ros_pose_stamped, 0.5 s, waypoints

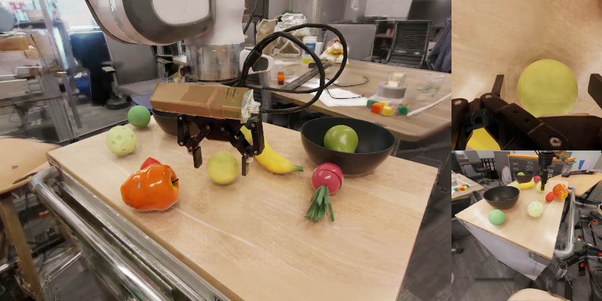R 525 -106 27, -1 -2 -100, -32 95 -2, 87. Camera 207 -385 292, 68 57 -47, 63 -78 -3
pose: {position: {x: 0.5253, y: -0.1063, z: 0.0272}, orientation: {x: 0.163, y: -0.987, z: 0.010, w: 0.007}}
gripper: {position: 0.0871}

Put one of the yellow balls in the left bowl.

pose: {position: {x: 0.5297, y: -0.1052, z: 0.0190}, orientation: {x: 0.170, y: -0.985, z: 0.000, w: 0.001}}
gripper: {position: 0.0329}
